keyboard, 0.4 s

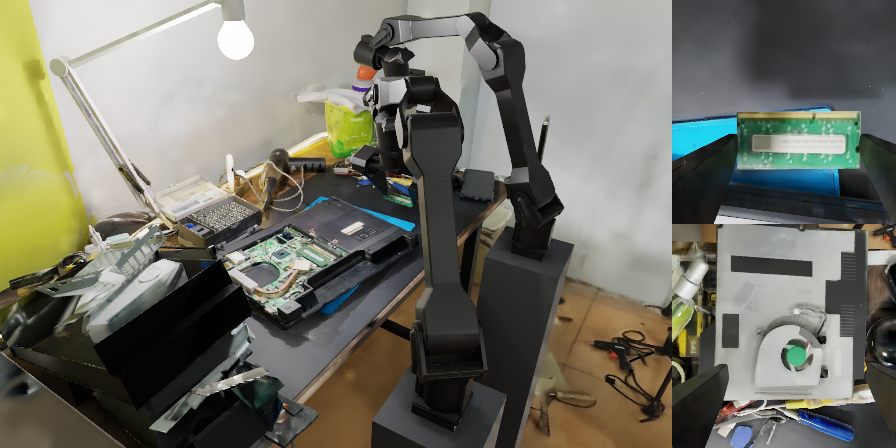R 169 460 1233, 24 93 28, 81 -3 -59, 79. L 132 521 991, 18 96 23, 79 0 -61, 66. Camera 594, 0 51 86, 100 0 0

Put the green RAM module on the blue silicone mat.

L> a1 f4 x5
